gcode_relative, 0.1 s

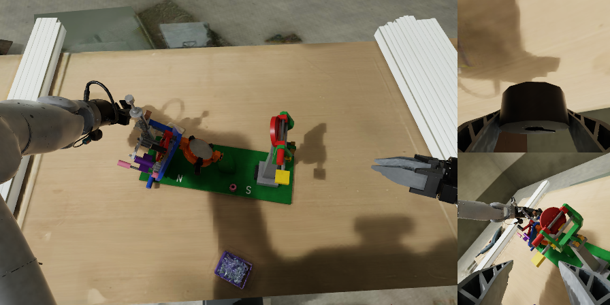R 278 -246 341, 47 81 -35, 53 -58 -62, 42. L 611 300 91, 65 -26 -71, 41 91 4, 55. Camera 101 15 757, 46 -2 -89, -5 -100 0

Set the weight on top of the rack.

T1 G91 G1 X0.0 Y0.0 Z0.0 A0.0 B0.0 C0.0 S41.1
T2 G91 G1 X-13.8 Y4.0 Z16.8 A1.0 B0.2 C-2.7 S13.7
